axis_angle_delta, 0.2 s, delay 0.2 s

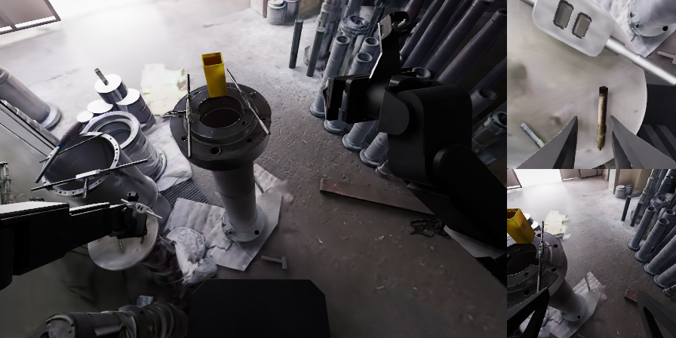R 553 -148 503, 85 17 -50, 20 -98 0, 89. L 414 410 14, -1 1 -100, 10 -100 -1, 33. Base. Camera 217 23 784, 50 0 -86, 1 -100 0

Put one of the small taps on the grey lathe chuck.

right rotation: 0.34 0.94 0.08 0.1; gripper: 9.0
left position: 0.1 -0.5 -0.2; rotation: -0.86 -0.03 -0.51 0.4; gripper: 3.4
base: 0.0 0.0 0.0
